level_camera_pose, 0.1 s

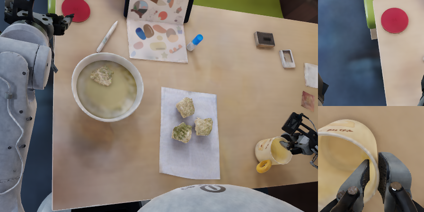R 748 767 144, -19 97 18, 68 0 73, 9. L -71 620 398, 5 56 83, 100 0 -6, 120. Camera 836, 33 90 27, 94 -34 0
R687692286481597518568500573009 L482655349505556583600500494120

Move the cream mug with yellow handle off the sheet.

R687692286481597518568500573028
